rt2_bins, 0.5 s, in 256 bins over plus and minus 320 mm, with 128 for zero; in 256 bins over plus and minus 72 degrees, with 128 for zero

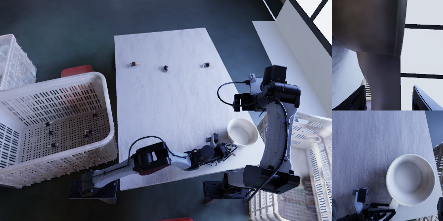R 274 -355 732, 46 0 -89, 0 -100 1, 98. L 181 -367 480, 31 -95 -3, 4 -2 100, 47. Camera -160 -10 1344, 55 -2 -83, 0 -100 2

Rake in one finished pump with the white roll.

0 128 128 128 128 128 128 0 127 128 128 128 128 127 255
